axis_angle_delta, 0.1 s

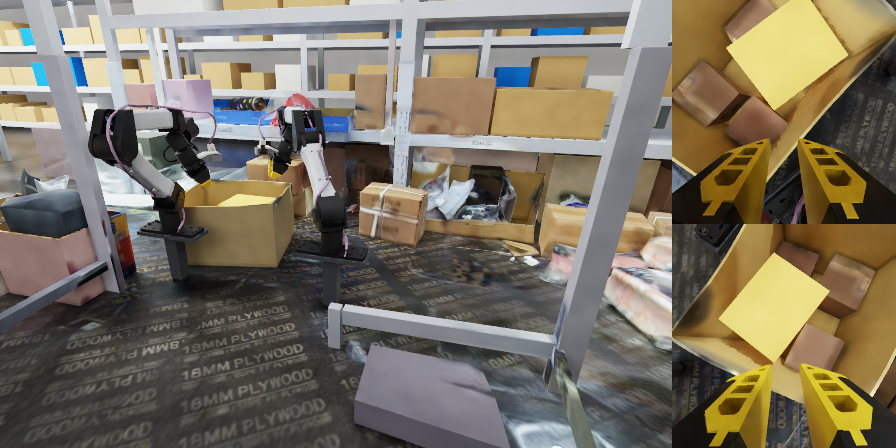R 327 60 302, -34 38 -86, 79 62 -4, 28. L 145 229 304, 27 -31 -91, -62 -78 8, 28. Camera -907 -541 665, 89 25 -38, 28 -96 0

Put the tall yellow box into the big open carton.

right position: -0.9 0.2 1.0; rotation: 0.53 0.84 -0.10 1.3; gripper: 2.8
left position: 1.7 -0.1 1.5; rotation: -0.15 -0.97 0.17 5.9; gripper: 2.8
